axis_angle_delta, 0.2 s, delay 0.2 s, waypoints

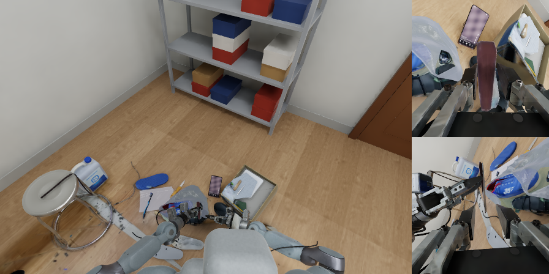R 414 74 258, 32 90 -30, 35 -40 -84, 32. L 462 141 258, 67 -47 -58, -10 -83 56, 28. Camera -65 63 1548, 65 3 -76, 5 -100 0

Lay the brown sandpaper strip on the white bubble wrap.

right position: 0.4 1.2 -0.5; rotation: -0.67 0.18 -0.72 0.2; gripper: 3.2
left position: 0.0 -0.2 0.1; rotation: -0.67 0.62 0.40 0.2; gripper: 2.3
